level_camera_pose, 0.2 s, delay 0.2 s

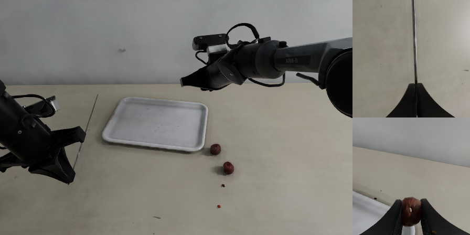R 77 361 595, -17 64 75, 97 -3 24, 18. L -201 372 298, 38 92 2, 92 -38 6, 2. Camera 459, -1 63 77, 100 1 0
R519590399483564575597497524018 L450593324538592502592462506002

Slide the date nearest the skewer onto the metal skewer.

R511576411464535587569448549017 L480575316580560501560420503000
